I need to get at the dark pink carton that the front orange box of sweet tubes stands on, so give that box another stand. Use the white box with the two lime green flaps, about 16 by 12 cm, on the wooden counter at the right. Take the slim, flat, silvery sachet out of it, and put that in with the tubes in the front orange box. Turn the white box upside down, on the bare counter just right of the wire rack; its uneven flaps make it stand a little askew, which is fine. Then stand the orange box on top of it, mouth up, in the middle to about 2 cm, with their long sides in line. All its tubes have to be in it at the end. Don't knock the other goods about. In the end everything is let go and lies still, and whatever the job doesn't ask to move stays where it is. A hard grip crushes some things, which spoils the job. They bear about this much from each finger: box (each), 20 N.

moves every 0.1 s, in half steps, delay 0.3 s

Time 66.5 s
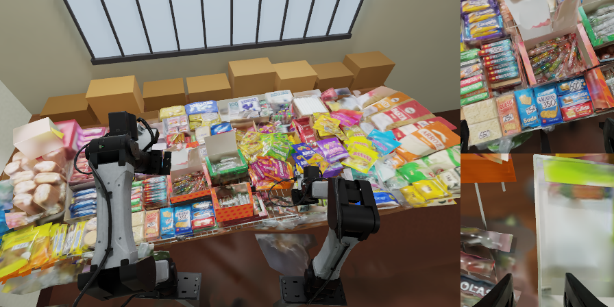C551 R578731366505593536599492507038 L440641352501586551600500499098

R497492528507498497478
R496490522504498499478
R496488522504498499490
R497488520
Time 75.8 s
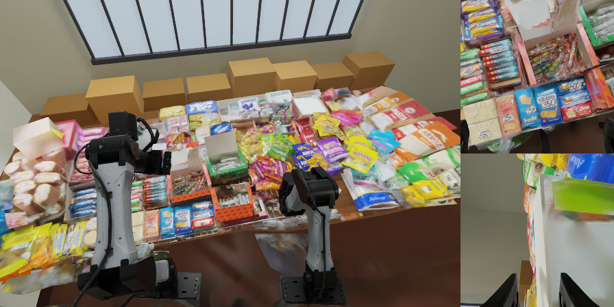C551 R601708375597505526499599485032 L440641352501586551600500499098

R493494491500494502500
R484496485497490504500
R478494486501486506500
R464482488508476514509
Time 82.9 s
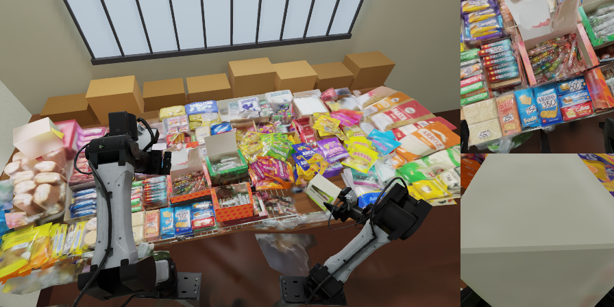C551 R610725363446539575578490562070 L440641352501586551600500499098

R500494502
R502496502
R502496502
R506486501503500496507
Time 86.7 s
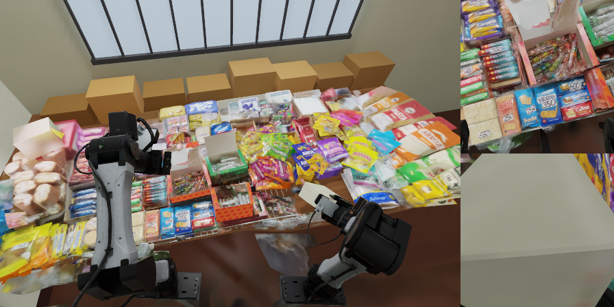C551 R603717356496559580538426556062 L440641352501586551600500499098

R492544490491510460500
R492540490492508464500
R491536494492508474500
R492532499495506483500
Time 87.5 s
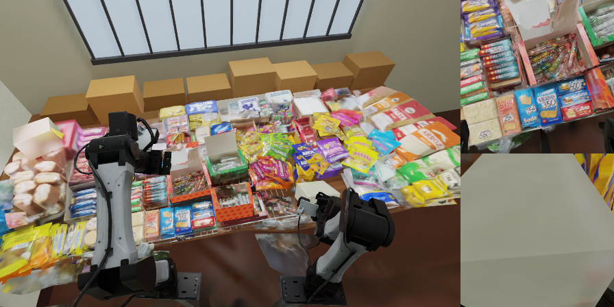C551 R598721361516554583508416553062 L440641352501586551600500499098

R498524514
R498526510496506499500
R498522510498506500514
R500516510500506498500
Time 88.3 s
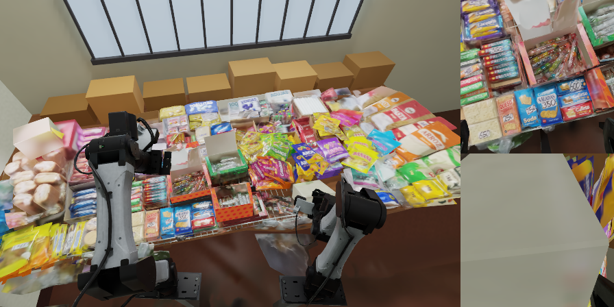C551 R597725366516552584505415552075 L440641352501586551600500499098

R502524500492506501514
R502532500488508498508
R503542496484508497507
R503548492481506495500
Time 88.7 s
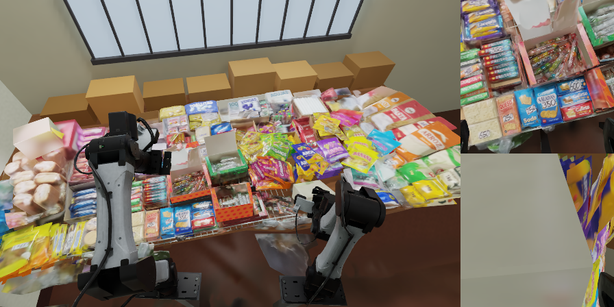C551 R597725367516552584505415552089 L440641352501586551600500499098

R506538491485506495500
R505522493489506496500
R503514494492504497500
R501510494494504497500
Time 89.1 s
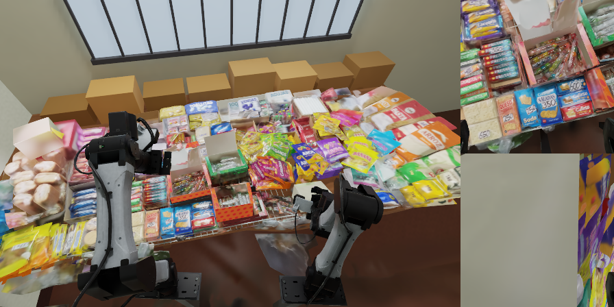C551 R597729368517557580505418557098 L440641352501586551600500499098

R501508496
R501506496
R501506496
R501506496
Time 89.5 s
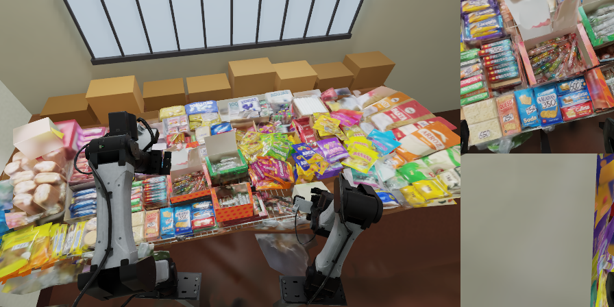C551 R598731367518559579505420559098 L440641352501586551600500499098

R503506496
R501506496
R501506496
R499506496
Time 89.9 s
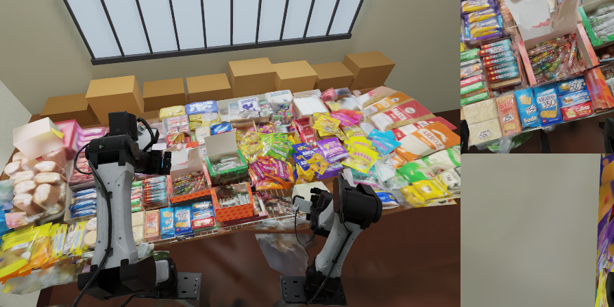C551 R598731367519559578505420560098 L440641352501586551600500499098

R498504498
R498504498
hold
hold
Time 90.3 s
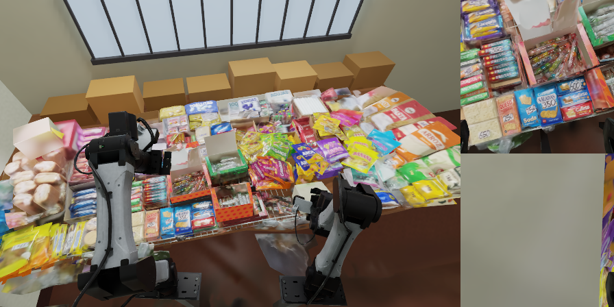C551 R598731367520560578505420560098 L440641352501586551600500499098

hold
hold
R500494490
R501490480
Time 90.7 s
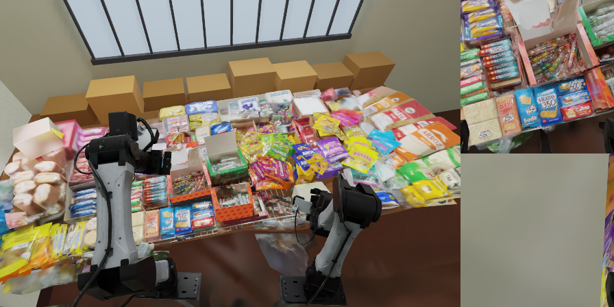C551 R598732367520560577505421561098 L440641352501586551600500499098

R504484466
R508472463
R513462462506500499500
R511460459506498499500
R505462460504500501500
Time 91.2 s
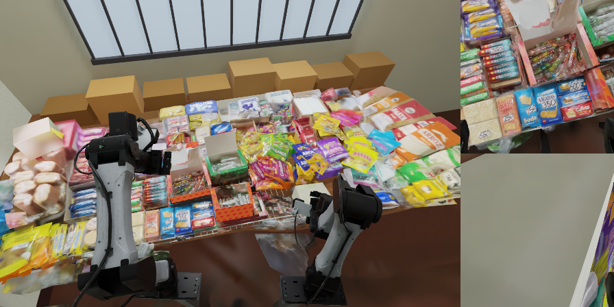C551 R598732363520562576506422562098 L440641352501586551600500499098

R502462466504504503500
R490454476505514509494
R481448479506522515494
R475432492509532520492
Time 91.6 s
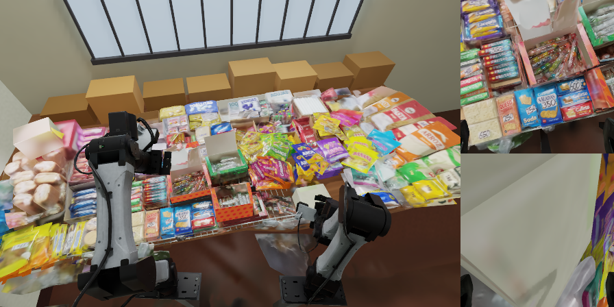C551 R599728356521562576507422562098 L440641352501586551600500499098

R473422503512538524494
R469420503512542526491
R469418505513544529494
R463418502511544532491
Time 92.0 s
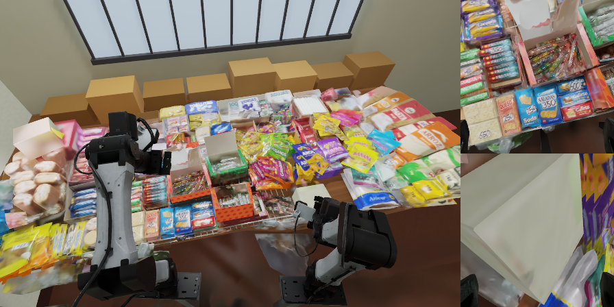C551 R593721351522567571520426564087 L440641352501586551600500499098

R460420499510546534493
R449414501512550539489
R441412502511554544492
R429418502506560550488
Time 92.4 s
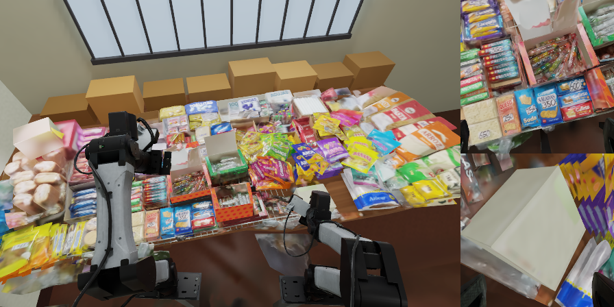C551 R585713349523573565538432563076 L440641352501586551600500499098

R416424502501564553491
R401432507499566555489
R391438510496568558493
R380450516492568557493
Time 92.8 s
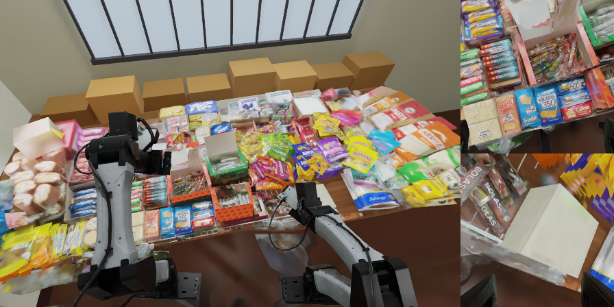C551 R572704345521582554562446557061 L440641352501586551600500499098

R371458520488566557500
R366472526487562555500
R363480529485560552500
R373490529484552546500
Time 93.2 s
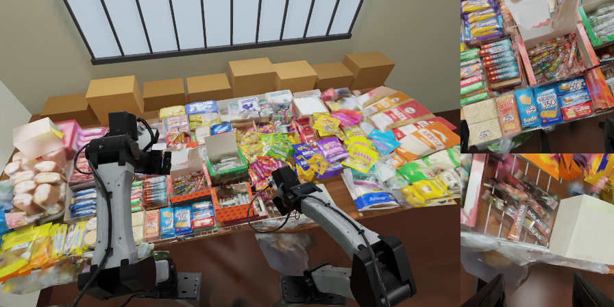C551 R550695346514591539587470539048 L440641352501586551600500499098

R383496529485548542500
R421516523487532528500
R453534516491520517500
R482542511493510507500
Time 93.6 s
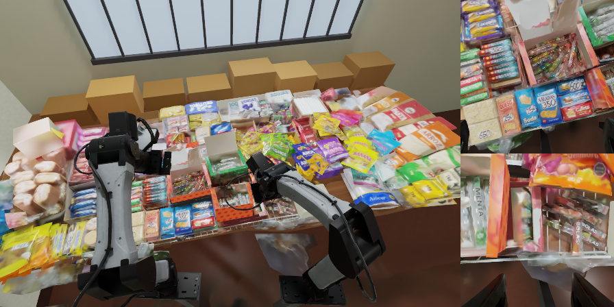C551 R528694352502596530598493517048 L440641352501586551600500499098

R492540511498504502500
R494524509500500502500
R494512509502498502500
R495504505
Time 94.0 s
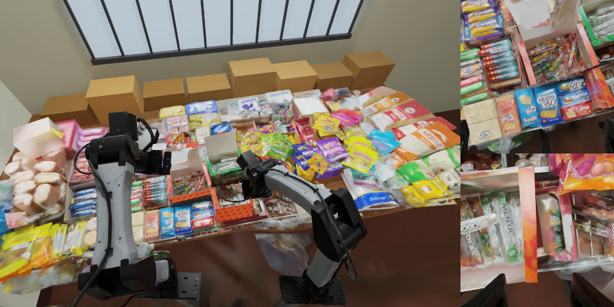C551 R523699354499597526599498510048 L440641352501586551600500499098

R498504500
R500504500
R500504500
R500504498
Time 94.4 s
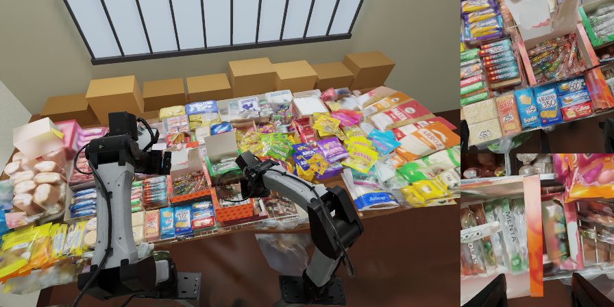C551 R522700356498596527600499510048 L440641352501586551600500499098

R500504498
R500504498
R501504496
R501504496
R500504498
hold
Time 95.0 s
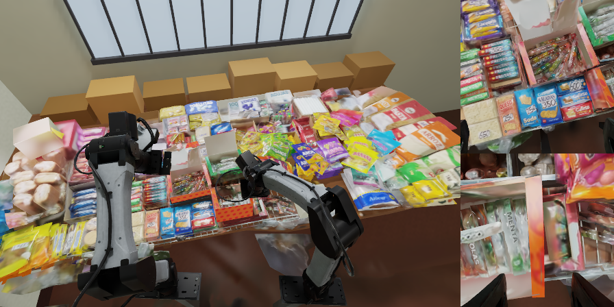C551 R522701356498596527599499510048 L440641352501586551600500499098

hold
R500506500
R500512500
R500524502498498498500
R499534504
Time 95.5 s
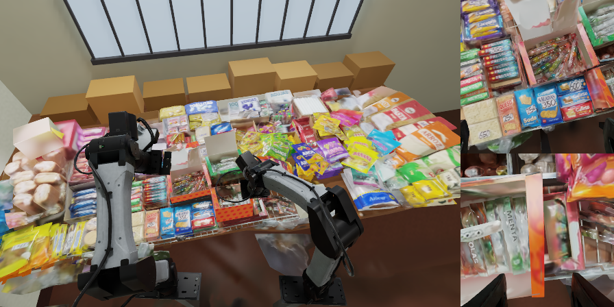C551 R522701355498596527599499511048 L440641352501586551600500499098

R501544508
R503548509
R504550511
R506548513
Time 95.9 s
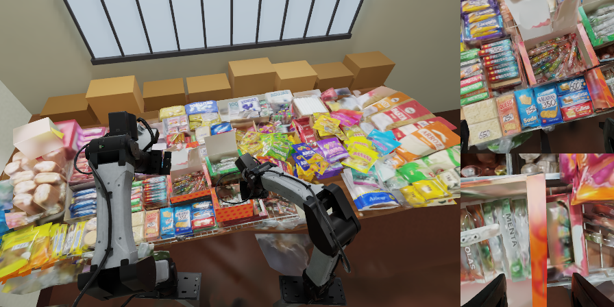C551 R521705356498596527599499512048 L440641352501586551600500499098

R508542514
R508536514
R506524511
R506516511500504500500
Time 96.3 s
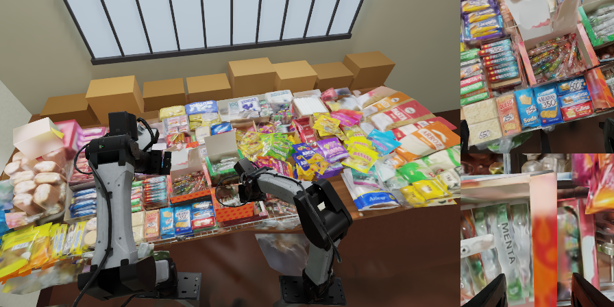C551 R520714358498596527599499513048 L440641352501586551600500499098

R507508509502504500474
R509504506500504500474
R510502504500504500488
R510500504
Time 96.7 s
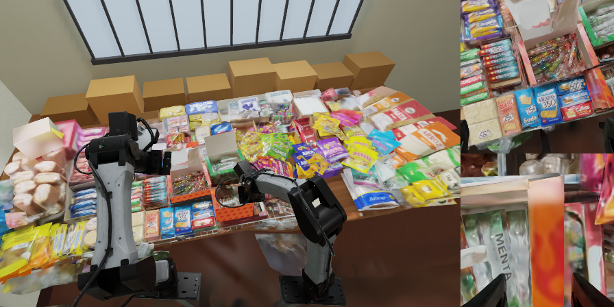C551 R520718359498596527599499513041 L440641352501586551600500499098

R510500504
R509500506
R505498505500504500487
R504500503500502500487
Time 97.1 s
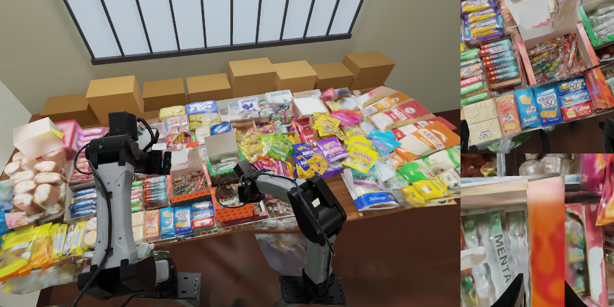C551 R520718359498596527599499513022 L440641352501586551600500499098

R502500502500502500495
hold
hold
hold
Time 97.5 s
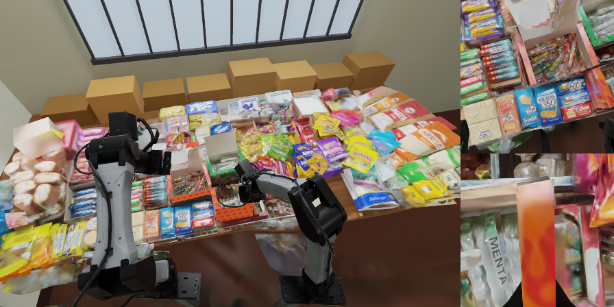C551 R521718360498596527599499512012 L440641352501586551600500499098

R497480508504500503500
R493460515507500505500
R494448513509500506500
R493434515511500506500
R493446505507500505500
R492460499506498503500
R489464504508498503500
R486462508507498505500
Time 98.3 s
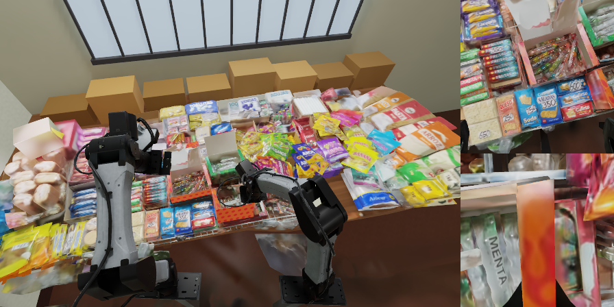C551 R522718358499597524599498512012 L440641352501586551600500499098

R486462508509498506500
R486462510509498506500
R486462510509498506500
R486462510509498506500
R486464512509498506500
R486472512509498506500
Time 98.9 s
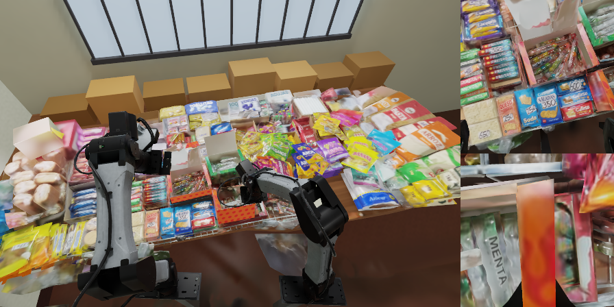C551 R523717357500597523599497512012 L440641352501586551600500499098

R490482508506498503500
R495494503
hold
hold
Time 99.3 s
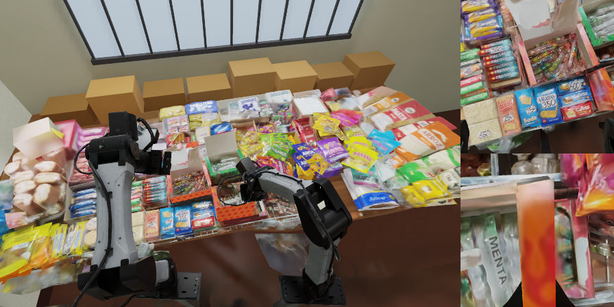C551 R522713359498596526599499512012 L440641352501586551600500499098

hold
R502504490498500498500
R505506481496500497500
R509496469
R513486462
R523476449
R528472442
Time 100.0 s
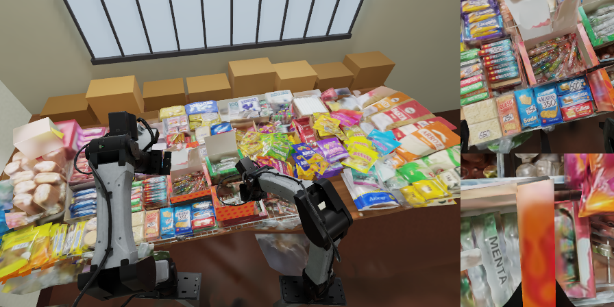C551 R521712358498596527599499512012 L440641352501586551600500499098

R560476447494500497500
R586482458494498497500
R610498476492494499500
R621512490490490498500
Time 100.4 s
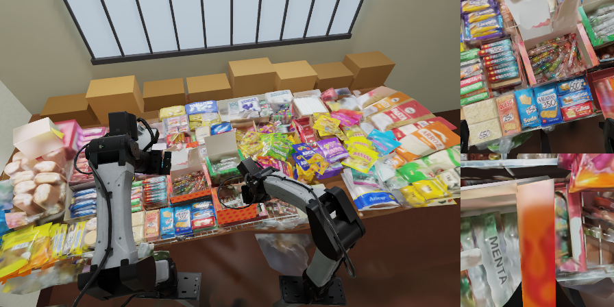C551 R523705352497596527599499513012 L440641352501586551600500499098

R618522496488488498500
R612524495488486500500
R609522501490486500500
R608522507489486502500
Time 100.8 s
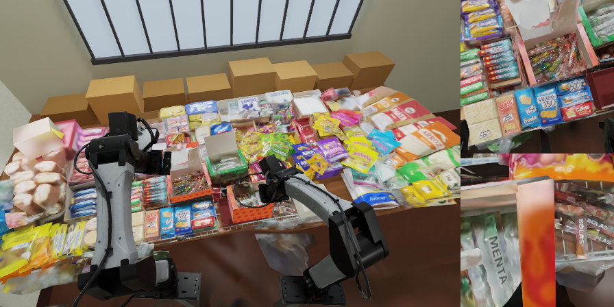C551 R541701352498596528599499511012 L440641352501586551600500499098

R606522506491486503500
R606520508491486505500
R605520512491486505500
R605522516491486507500
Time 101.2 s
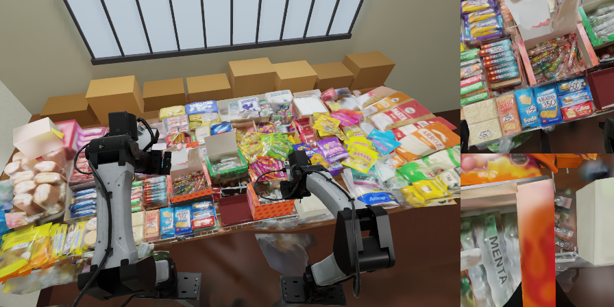C551 R564701355499596527599498510012 L440641352501586551600500499098

R603526516491486507500
R599528517493488507500
R588534517493490507500
R580536518492492509500
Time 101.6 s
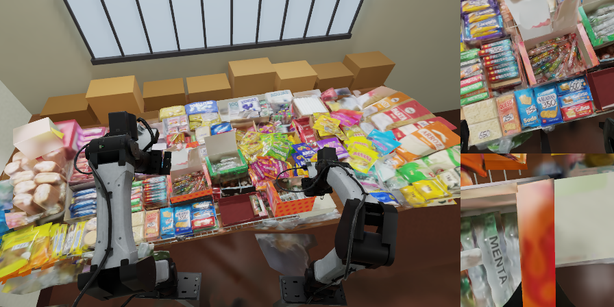C551 R584701359499597525599498511012 L440641352501586551600500499098

R572544520492492509500
R569550524492494509500
R559554522492494509500
R551554521494496511500
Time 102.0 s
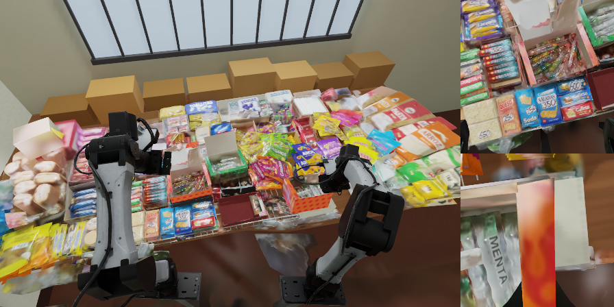C551 R598702363500597525599498511012 L440641352501586551600500499098

R534556514494496511500
R525556508496498511500
R507566495494498511500
R496572485492500513500
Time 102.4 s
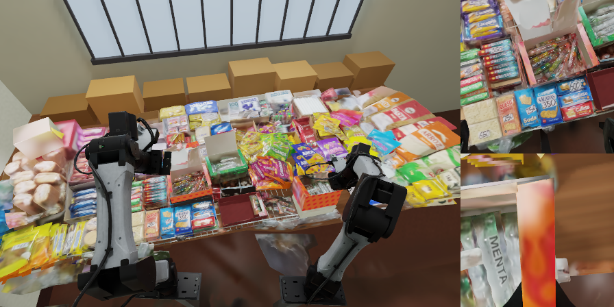C551 R610707368499597523599498512012 L440641352501586551600500499098

R492554488494500511500
R491538492496500510500
R492532490496500510500
R490532488494500509500
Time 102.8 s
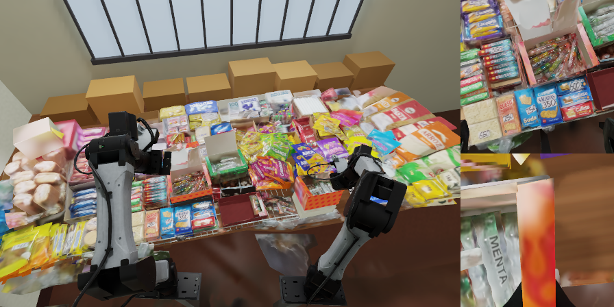C551 R613711370500597524599497512012 L440641352501586551600500499098

R490534486494500509500
R490534486494500509500
R490534486494500511500
R489534484494500511500
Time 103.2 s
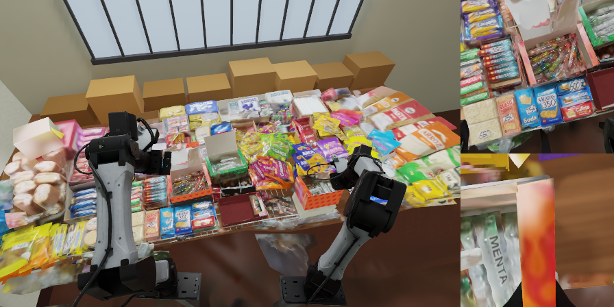C551 R613711371500597525599497512012 L440641352501586551600500499098

R489534484494500509500
R492528486495500507500
R497516493497500506500
R500504498
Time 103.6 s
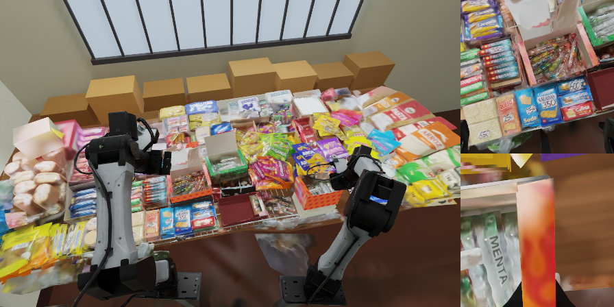C551 R612713370498597525599499512012 L440641352501586551600500499098

hold
hold
hold
hold
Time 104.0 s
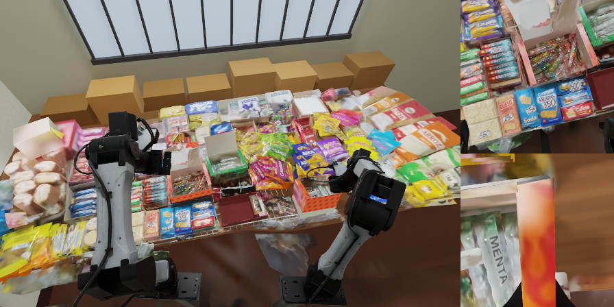C551 R612715369496597523599502512012 L440641352501586551600500499098

R504500503
R509500508500500498500
R512500512
R515498517503502496500
R515492517505502495533
R514490515505502495533
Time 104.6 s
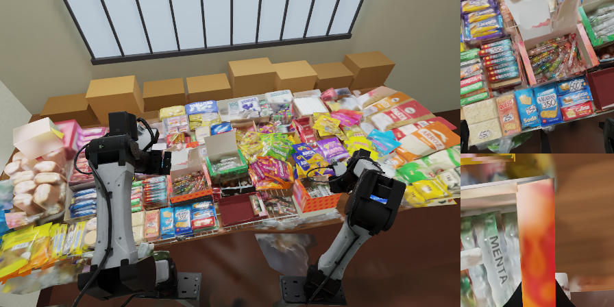C551 R612716369495597523599502512012 L440641352501586551600500499098

R514490513505502495516
R512490510
R512490510
R510492510
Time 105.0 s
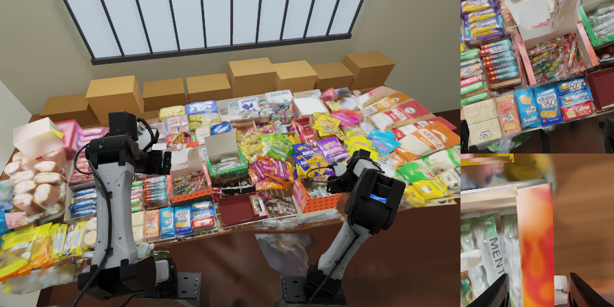C551 R612717370495597523599502512044 L440641352501586551600500499098

R512476510503500494500
R511464506505500495500
R509454497503500494500
R506446491
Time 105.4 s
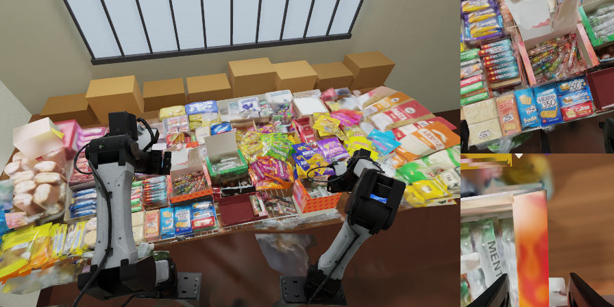C551 R613716371496597525599501512044 L440641352501586551600500499098

R510420490505500493500
R514402490510498492500
R518392479510498492500
R519392471508496491500
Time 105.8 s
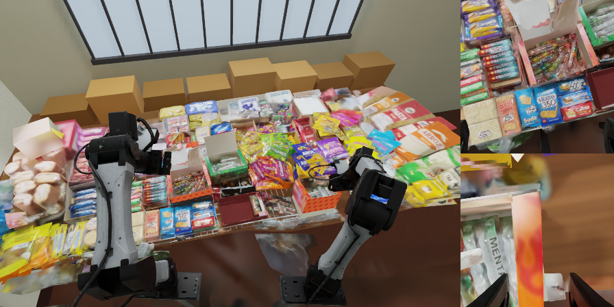C551 R613711370495597524599502512044 L440641352501586551600500499098

R518404465505496493500
R519414463505496495500
R514430466505496495500
R511440471505496495500
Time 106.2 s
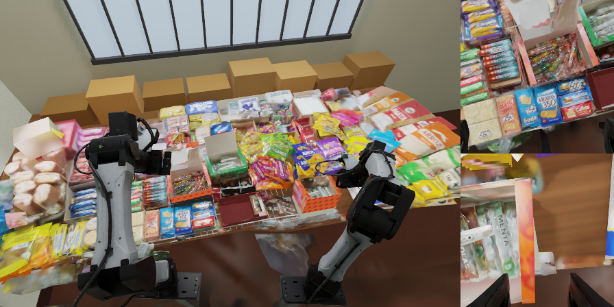C551 R616699366497597525599500511044 L440641352501586551600500499098

R500468478500496500500
R494490479495498503500
R492498486
R493496491
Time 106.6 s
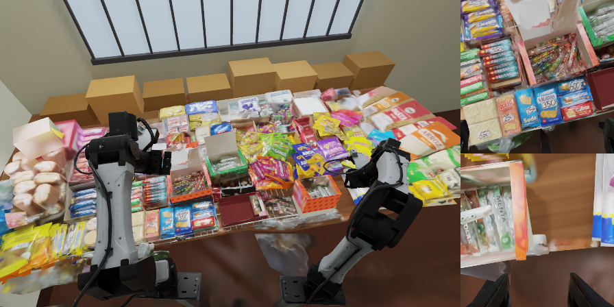C551 R619690360498597525599500511044 L440641352501586551600500499098

R495496493
R495496493
R495496493
R495496493
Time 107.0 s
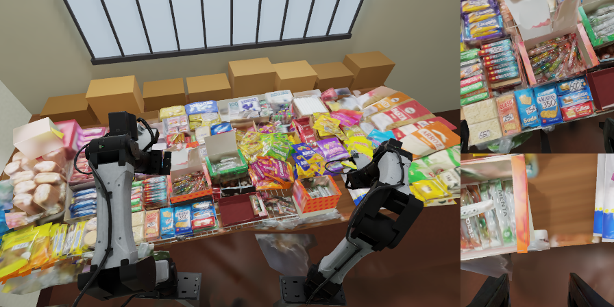C551 R619690359497597524599501511044 L440641352501586551600500499098

R495496495
R496496497
R496496497
R496496497
R498496498
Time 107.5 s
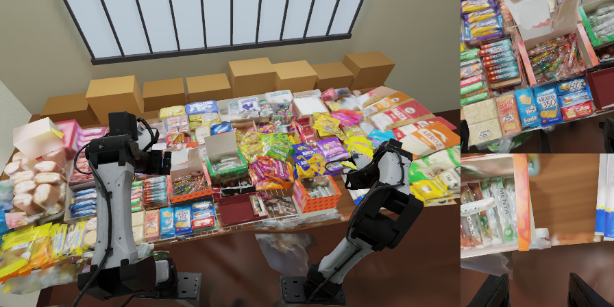C551 R618690359496597523599501512044 L440641352501586551600500498098

R498496498
hold
hold
hold
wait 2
